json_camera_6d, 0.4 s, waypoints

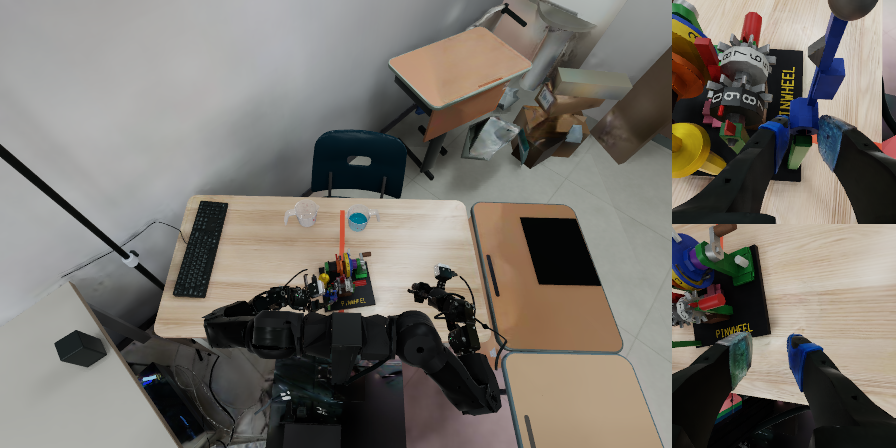R 258 200 1110, -32 -14 94, 91 24 35, 22. L -17 251 1178, 84 13 53, 19 84 -50, 18. Camera 1268, 2 -50 -87
{"right": {"position": [0.258, 0.200, 1.110], "rotation": [0.271, -0.961, -0.047, 0.906, 0.239, 0.349], "gripper": 0.022}, "left": {"position": [-0.017, 0.251, 1.178], "rotation": [0.506, -0.523, -0.685, 0.189, 0.843, -0.504], "gripper": 0.018}}

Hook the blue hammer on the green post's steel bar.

{"right": {"position": [0.258, 0.200, 1.110], "rotation": [0.271, -0.961, -0.048, 0.906, 0.238, 0.351], "gripper": 0.023}, "left": {"position": [-0.017, 0.255, 1.182], "rotation": [0.505, -0.524, -0.686, 0.188, 0.842, -0.505], "gripper": 0.000}}
